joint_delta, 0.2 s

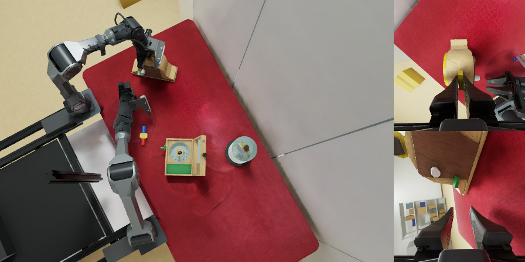R joints 74 140 -91 39 -14 47, 214 284 78, 38 77 -51, -10 -52 -85, 33. L joints 10 101 -76 -8 64 51, 354 326 172, 9 -9 -99, -64 -77 1, 9. Camera 283 -223 1397, 8 14 -99, 88 -48 0

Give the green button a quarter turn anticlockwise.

R505510515544409540499 L498487515489479505491
